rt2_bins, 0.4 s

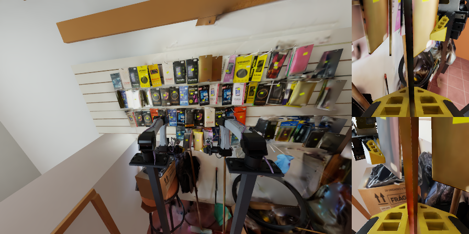R 373 -57 64, 29 94 -20, 93 -33 -18, 5. L 360 111 62, 31 -93 -21, -92 -35 20, 2. Camera -411 1 694, 91 18 -37, 16 -98 -8

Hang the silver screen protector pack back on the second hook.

0 133 128 125 128 128 128 255 135 127 125 128 128 128 255
